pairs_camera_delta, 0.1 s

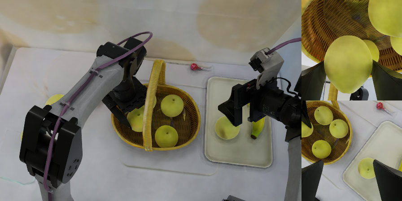R 210 -1 680, -52 -35 78, 84 -39 39, 84. L -37 51 805, 12 52 84, 78 -57 25, 70. Camera 864, 2 -40 -92

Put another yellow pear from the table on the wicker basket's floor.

R: position x=+0 y=+0 z=+0 rotation rx=-0.1 ry=+0.0 rz=+0.0 grip=+1 | L: position x=+0 y=+12 z=+7 rotation rx=-1.1 ry=-0.1 rz=-0.3 grip=-15
